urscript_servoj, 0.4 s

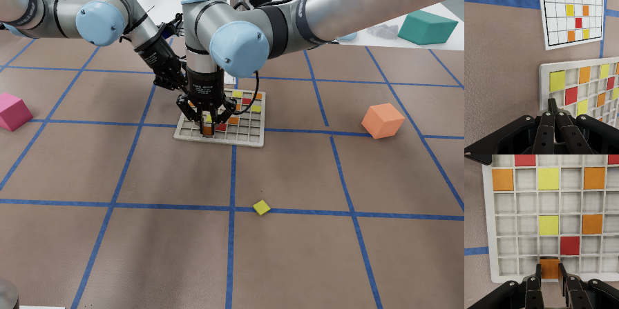R joints 118 -55 92 -129 -90 33, 519 63 27, 0 0 -100, -8 -100 0, 25. L joints -87 -130 -89 -54 58 8, 670 129 20, -4 -55 -84, -7 -83 55, 0. Camera 14 7 500, 67 -1 -75, 3 -100 3
servoj([2.0664, -0.9528, 1.5998, -2.2428, -1.5719, 0.5824]) # right
rq_move(183) # right
servoj([-1.5249, -2.2730, -1.5595, -0.9395, 1.0044, 0.1476]) # left
rq_move(255) # left

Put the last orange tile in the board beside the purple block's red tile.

servoj([2.0665, -0.9444, 1.6048, -2.2559, -1.5720, 0.5826]) # right
rq_move(255) # right
servoj([-1.5248, -2.2749, -1.5596, -0.9428, 1.0074, 0.1475]) # left
